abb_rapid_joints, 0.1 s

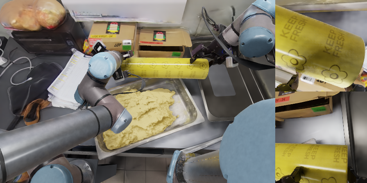R joints 69 -86 108 -106 -72 160, 510 -257 196, 0 33 -94, -2 -94 -33, 88. L joints 46 -89 134 -170 -61 -53, 546 129 197, 70 0 -71, -23 95 -23, 87. Camera 81 2 769, 43 4 -90, 4 -100 -3
T_ROB_R: MoveAbsJ [68.8,-86.0,108.0,-105.7,-71.9,159.8], vmax, fine, tool0;
T_ROB_R: g_MoveTo 87.6;
T_ROB_L: MoveAbsJ [46.2,-88.5,133.5,-170.2,-61.0,-52.9], vmax, fine, tool0;
T_ROB_L: g_MoveTo 86.7;

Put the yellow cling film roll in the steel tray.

T_ROB_R: MoveAbsJ [66.9,-88.7,110.4,-105.4,-71.4,160.7], vmax, fine, tool0;
T_ROB_R: g_MoveTo 87.4;
T_ROB_L: MoveAbsJ [45.6,-87.6,132.3,-171.5,-62.8,-50.6], vmax, fine, tool0;
T_ROB_L: g_MoveTo 85.9;
